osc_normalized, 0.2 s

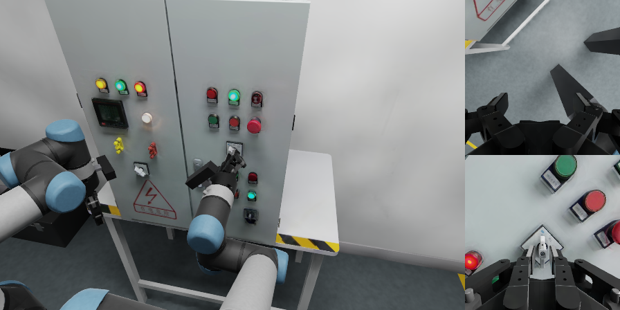R 480 -133 440, 100 0 0, 0 -70 72, 21. L 320 252 291, -3 0 -100, -68 -74 2, 85. Camera -175 -277 965, 77 17 -61, 21 -98 -1

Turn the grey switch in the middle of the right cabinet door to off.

[0.012, -0.004, -0.001, 0.000, 0.000, 0.000, 0.51, 0.000, 0.000, 0.000, 0.000, 0.000, 0.000, -1.00]
